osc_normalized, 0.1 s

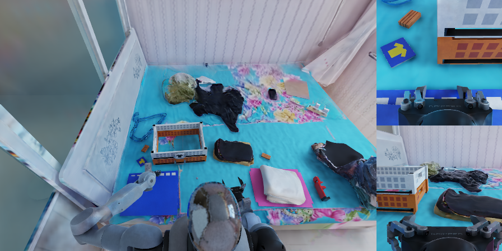R 419 -211 131, 96 15 -24, 15 -99 -1, 103. L 542 305 12, 61 2 -79, 4 -100 0, 60. Camera -120 66 1236, 67 -1 -74, -2 -100 0

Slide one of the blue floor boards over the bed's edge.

[0.000, 0.000, 0.000, 0.000, 0.000, 0.000, -1.00, -0.034, 0.003, 0.002, 0.000, 0.000, 0.000, -0.16]
